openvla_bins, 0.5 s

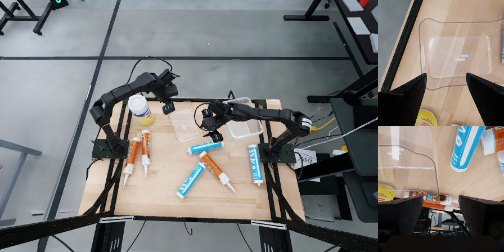R 78 30 909, -63 46 63, 31 89 -34, 49. L -102 -124 950, 36 33 87, 30 84 -45, 51. Camera 1013, -1 -40 -92

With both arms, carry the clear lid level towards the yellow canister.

123 124 137 132 136 121 151 132 122 139 124 113 131 139
